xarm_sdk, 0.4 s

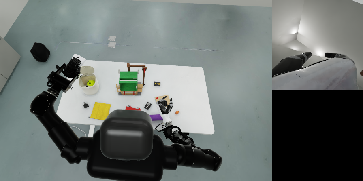R 392 -251 117, 85 -47 24, 53 77 -34, 28, tips -25 135 201, -32 179 214, -39 127 163, -60 130 156, -82 134 150. L 545 364 213, -1 14 -99, 99 -12 -3, 76, tips 27 99 189, 26 205 194, 37 127 148, 58 132 141, 79 136 135. Camera -81 -48 1099, 47 2 -88, 4 -100 -1
right.set_servo_cartesian([392.0, -251.1, 116.7, -55.0, 65.2, -86.8])
right.set_gripper_position(253)
right.move_thumb(-25.0, 134.7, 200.7)
right.move_index(-32.2, 179.0, 214.3)
right.move_middle(-38.9, 127.3, 162.9)
right.move_ring(-60.4, 130.3, 156.2)
right.move_little(-81.5, 133.8, 150.2)
left.set_servo_cartesian([545.3, 364.0, 213.0, -178.5, -8.1, 82.8])
left.set_gripper_position(708)
left.move_thumb(26.9, 99.0, 188.5)
left.move_index(25.8, 205.0, 194.0)
left.move_middle(36.9, 126.8, 148.0)
left.move_ring(58.3, 132.0, 141.4)
left.move_little(79.5, 136.0, 134.9)

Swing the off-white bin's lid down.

right.set_servo_cartesian([392.0, -251.2, 116.7, -54.9, 65.2, -86.7])
right.set_gripper_position(279)
right.move_thumb(-25.0, 135.3, 200.5)
right.move_index(-32.2, 178.9, 214.3)
right.move_ring(-60.3, 130.3, 156.2)
left.set_servo_cartesian([559.2, 365.8, 201.4, -178.6, 3.4, 89.0])
left.set_gripper_position(749)
left.move_thumb(27.0, 99.5, 188.6)
left.move_index(26.0, 204.2, 194.4)
